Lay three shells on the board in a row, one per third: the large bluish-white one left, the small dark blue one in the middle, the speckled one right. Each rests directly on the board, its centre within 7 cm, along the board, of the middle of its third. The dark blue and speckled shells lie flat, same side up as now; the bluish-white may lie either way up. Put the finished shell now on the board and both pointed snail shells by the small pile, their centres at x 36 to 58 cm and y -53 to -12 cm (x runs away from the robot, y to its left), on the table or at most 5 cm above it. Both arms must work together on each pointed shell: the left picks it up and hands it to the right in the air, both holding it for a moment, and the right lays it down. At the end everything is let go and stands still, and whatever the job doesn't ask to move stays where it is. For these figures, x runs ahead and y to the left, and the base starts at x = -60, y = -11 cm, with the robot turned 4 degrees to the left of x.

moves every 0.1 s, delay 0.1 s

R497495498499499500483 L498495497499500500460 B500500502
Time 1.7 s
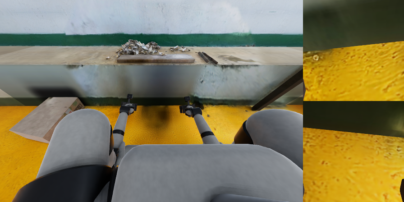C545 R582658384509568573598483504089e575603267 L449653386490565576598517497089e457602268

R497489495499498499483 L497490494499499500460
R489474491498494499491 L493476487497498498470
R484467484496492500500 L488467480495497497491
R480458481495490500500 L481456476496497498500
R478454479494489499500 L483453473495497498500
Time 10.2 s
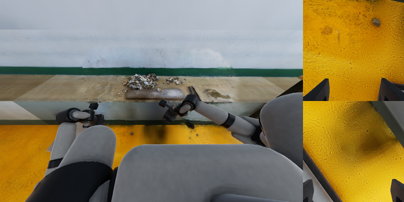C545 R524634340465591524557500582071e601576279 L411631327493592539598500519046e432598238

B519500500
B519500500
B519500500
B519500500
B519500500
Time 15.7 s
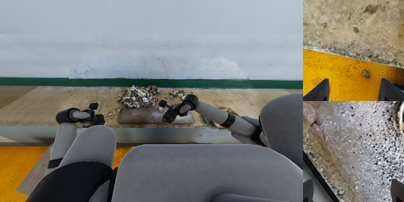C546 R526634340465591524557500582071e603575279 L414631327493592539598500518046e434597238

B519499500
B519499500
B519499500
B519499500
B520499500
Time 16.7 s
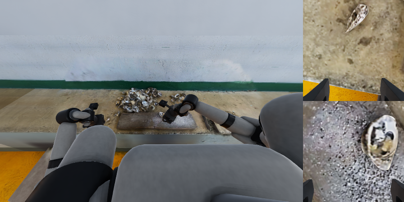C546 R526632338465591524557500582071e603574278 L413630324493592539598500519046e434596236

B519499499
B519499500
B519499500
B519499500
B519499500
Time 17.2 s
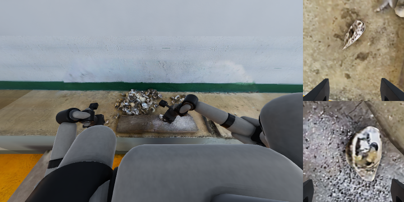C545 R525632339465591524557500582071e602574278 L413630326493592539598500518046e433596237

B514499500
B509499500
hold
hold
hold
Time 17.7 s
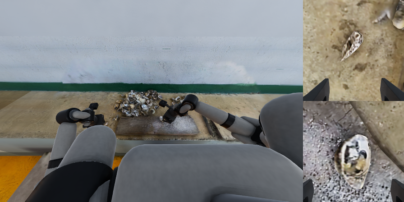C546 R527633338465591524557500582071e603575277 L414630324493592539598500519046e433595234

hold
R498502502500499500494 L499500500501502500500
R496506504500500500494 L499501500502503500500
R492512506500501500495 L498504499504508499500
R487516507 L497507499506511499500
R489519505 L495509497506515500500e477467471
R492519503 L496512496507517500500
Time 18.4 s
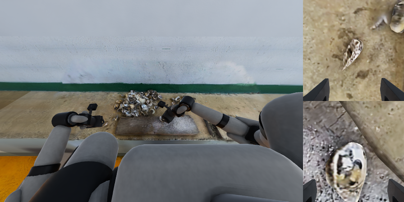C546 R525639341466591525558499581065e600577278 L412631325500587548600497505046e426586226

R495515500 L496513496507517500500
R496513498 L495515494506517499500
R496509498 L495513495507517499500
R497506498 L494512496508517500500e507501486
R497502498499500501460 L496512496506515499500e510508490
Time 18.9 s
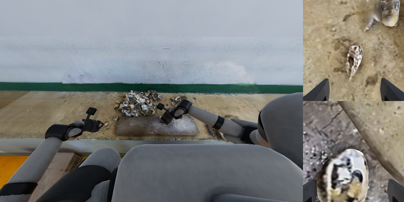C546 R524645342466591525558499581065e599578278 L410636325517579559596500473046e423578216

R497501497499500501460 L496510496506512498500
R497500498499500501460 L497504500505509499500
R498500498500500500460 L499503499503506499500
R498501497500500500460 L502504497500503499500e508509499
R498500497499500500460 L501503497e508509499
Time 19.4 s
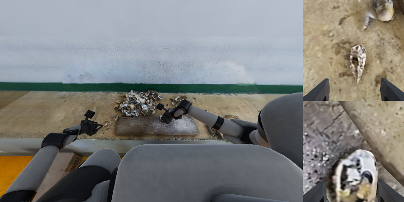C546 R524645341466591525558499581045e598579278 L408640324526575561592501461046e425580214

R498494497
R497487497 L503497502
R498481498 L503498501
R498478501 L503499500e511512500
R500481501 L502499500e513515501
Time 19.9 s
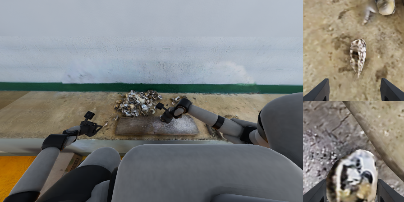C546 R523641340466591524558501581045e598578279 L407640324525575561592500461046e427583214

R500483501 L503498501
R500485501
R500490501 L502498500
R500491501 Le509509501
R500490501 Le511511502
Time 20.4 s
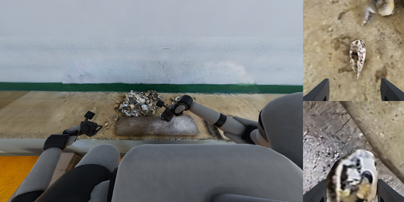C546 R523636340466591524558501581045e599578279 L407640324525575561592500461046e430586214

R499488501 L503499501
R500488502 L502500501
R500490501
R500493501 Le506505501
R499495500 Le506505501
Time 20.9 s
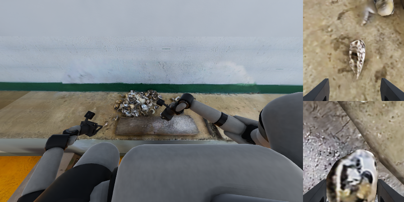C546 R523633340466591524558500581045e599577279 L407640324525575561592500461046e433589215

R499496501 L503499500
R499495501 L502499500
R499496501 L502499500
R499496501 L502499499
R499496501 L502499499
R499496501
R499495501
R499496500
R499497500
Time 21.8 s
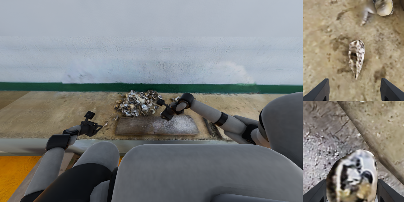C546 R523633341466591524558500581045e600576280 L408640324526574561592500461046e434590215

hold
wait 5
R505499504500498501490 L502501504500502500500
R509500507500497500490 L503503508500504500500
R521503516501494499490 L506507513500507500500
R528507520500491499490 L504508516501508501500
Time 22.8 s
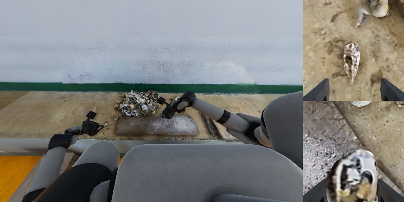C546 R525632343463590522554502584045e602572281 L410642326530575560590499457046e433590217

R528505519500493498490 L504506513501507501500e497502514
R527502520501494498490 L501506509500505501500e500504511
R524505518500491500490 L501507509
R531506522500490499490 L502511507500503500500
R527505516501494498490 L500507505
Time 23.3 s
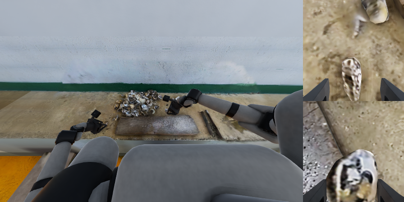C546 R538634354460590517541501591045e606561283 L413647331535575557586499449046e431591222

R522504515500494499490 L497505503
R523506516499491500490 L497505503
R532506523500491499490 L498509501
R522504514500494499490 L496506501
R521504515500494499490 L496503502
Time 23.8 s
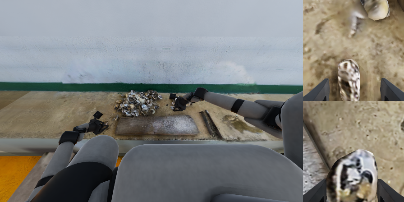C546 R551637362460591512531501595045e606557285 L413650331536575556585498448046e431592224

R522505518500490500490 L496501503
R531506525501491499490 L497502502e504503502
R521503514500495499490 L496502501e505503501
R515510511499495499490 L499500501501499500460
R515517514500492500490 L499500500501500499460
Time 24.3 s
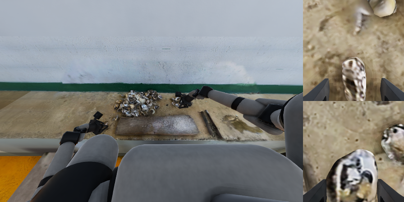C546 R560639371458590508518500598045e603558288 L412651332534575557586500448032e432592224

R519519514500495499490 L499501500500500500469
R513522506499497499490 L499501500500500500485
R505528502498497500490 L499501500500500500485
R500523499 L499501499500500500485
R498516495 L499501499
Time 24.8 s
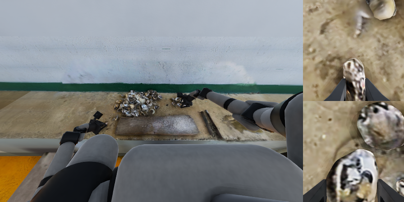C546 R567647377458591507514499599045e597562292 L412651332535574557585500448016e432593224

R498507496 L499495499
R500504497 L499488499
R502503497499500500515 L499481499
R503503497499499500515 L500479500
R501502497499499500514 L501483500
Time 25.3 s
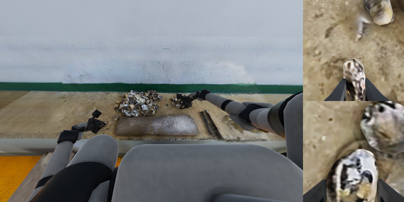C546 R566649377458590506514499599050e596564292 L412646332534575557586501448016e432592224

R500503497 L501487500
R500503497 L500489500e503501499
R500503497 L501492500e504502500
R501502496 L500493500
R501502497 L498491501
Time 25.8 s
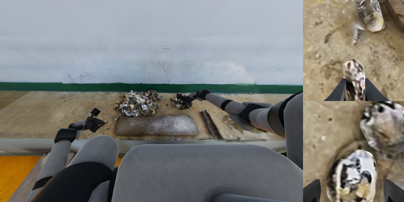C546 R566649377457590506513499599058e595564293 L412641331535575556585499448016e433592223

R501503497 L498489501
R501502497 L499490500
R501502497 L500492500
R501502497 L500495501
R501502497 L501497501
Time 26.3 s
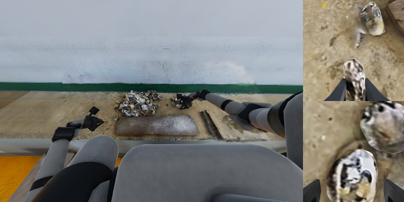C546 R566649377457590506513499599058e595564293 L412638332534575557585500448016e433592223

R501502497 L501498501
R501502497 L501498501
R500502498 L501498500
R500501498 L501498500
L501498501
L500497501
L500498501
L500498501
L500498501
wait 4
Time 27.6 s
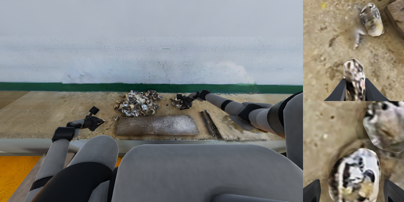C546 R567650376458590505513500599058e596564292 L412638332535574557585500448016e432592223

hold
R499493500501500500500 L505497501499501499490
R499488500502499501500 L510495502498502498490
R497478500504498502500 L522491504495505496490
R495471499506497503500 L532485508493509495490
R496478500505497502500 L525487508495507496490
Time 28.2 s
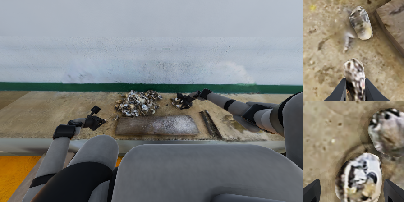C546 R564644375454589507509497600058e599562290 L419636332542576549582491444016e430590225

R493482500506497502492 L523488507495506497490
R485482496508496503492 L529489506493508495490
R478480494509494504495 L536487507493510494490
R477486492509494505500 L531482511494509495490
R475491490510494505500 L533483509493509494490
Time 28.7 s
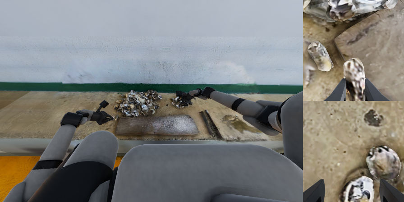C546 R556635374449585515501483599050e605559286 L433631336554576535573478436016e424586233

R475493489509494505500 L533484508493509495490
R473492489509494505500 L532484509494509495490
R474490491510494505500 L534485509493509495490
R473490490509493505500 L533487509493508495490
R474492490509493504500 L531488511494507495490
